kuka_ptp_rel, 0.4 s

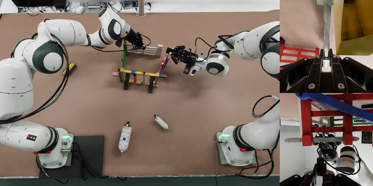R joints 17 24 3 -138 134 103 12, 512 -153 182, 44 90 -2, -90 44 1, 14. L joints -16 52 -25 -83 -30 144 -89, 597 -2 101, -8 -64 -77, 99 -13 1, 15. Camera -85 30 1055, 34 0 -94, -1 -100 0

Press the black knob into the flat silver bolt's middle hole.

R: PTP_REL {A1 -0.27, A2 0.26, A3 0.23, A4 0.23, A5 -0.07, A6 0.00, A7 0.22}
R: GRIP(0.0)
L: GRIP(0.3)
